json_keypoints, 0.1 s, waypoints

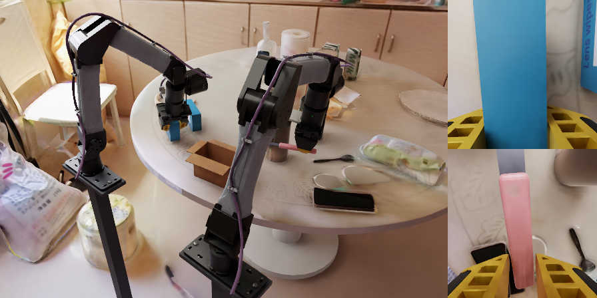R 385 -219 117, 0 9 -100, 94 35 3, 20. L 293 225 46, 12 30 -95, 88 -48 -4, 33. Camera -427 -637 730, 61 54 -57, 66 -75 0
{"right": {"points": [385.0, -230.4, 236.8, 366.4, -226.0, 116.7, 403.7, -212.2, 118.0]}, "left": {"points": [278.9, 189.0, 159.3, 316.4, 212.3, 44.7, 270.2, 237.7, 46.8]}}

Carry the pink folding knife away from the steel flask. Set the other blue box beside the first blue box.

{"right": {"points": [368.4, -230.7, 271.3, 354.2, -224.0, 151.6, 379.7, -215.8, 152.0]}, "left": {"points": [278.7, 188.7, 160.5, 313.7, 214.7, 47.1, 279.8, 233.2, 47.5]}}
